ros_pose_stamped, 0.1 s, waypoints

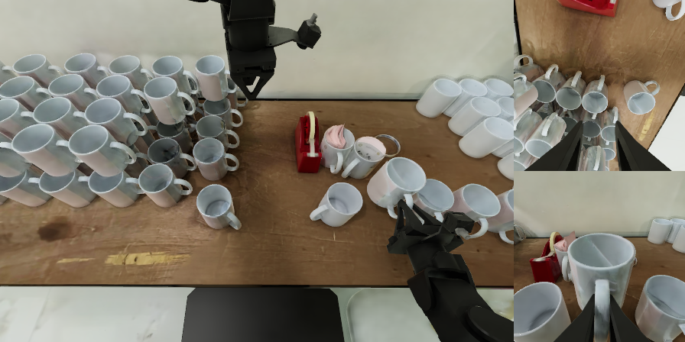R 390 -282 151, 98 -6 -20, -6 -100 0, 12. L 557 38 311, 6 0 -100, -99 -15 -6, 32. Base. Camera 217 26 593, 50 0 -87, 0 -100 0
right_pose: {position: {x: 0.3903, y: -0.2816, z: 0.1507}, orientation: {x: 0.774, y: -0.024, z: 0.633, w: 0.019}}
right_gripper: {position: 0.0124}
left_pose: {position: {x: 0.5571, y: 0.0376, z: 0.3107}, orientation: {x: -0.759, y: 0.651, z: -0.022, w: 0.021}}
left_gripper: {position: 0.0316}
base: {forward: 0.0000, left: 0.0000, turn_left: 0.000}

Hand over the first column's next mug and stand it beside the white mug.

right_pose: {position: {x: 0.3903, y: -0.2816, z: 0.1287}, orientation: {x: 0.773, y: -0.022, z: 0.634, w: 0.020}}
right_gripper: {position: 0.0000}
left_pose: {position: {x: 0.5565, y: 0.0367, z: 0.3102}, orientation: {x: -0.758, y: 0.652, z: -0.019, w: 0.021}}
left_gripper: {position: 0.0322}
base: {forward: 0.0000, left: 0.0000, turn_left: 0.001}
